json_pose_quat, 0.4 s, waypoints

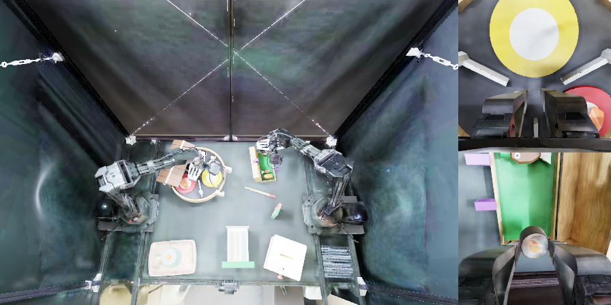R 325 -188 65, -1 16 -99, -10 98 16, 29. L 187 163 114, 0 -1 -100, -96 28 0, 13. Camera -221 -1 1245, 42 1 -91, 1 -100 0
{"right": {"position": [0.325, -0.188, 0.065], "rotation": [0.001, -0.050, 0.996, 0.079], "gripper": 0.029}, "left": {"position": [0.187, 0.163, 0.114], "rotation": [0.003, 0.600, -0.800, 0.004], "gripper": 0.013}}

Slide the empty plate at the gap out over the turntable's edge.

{"right": {"position": [0.325, -0.189, 0.059], "rotation": [0.000, -0.050, 0.996, 0.078], "gripper": 0.022}, "left": {"rotation": [0.002, 0.600, -0.800, 0.002], "gripper": 0.012}}
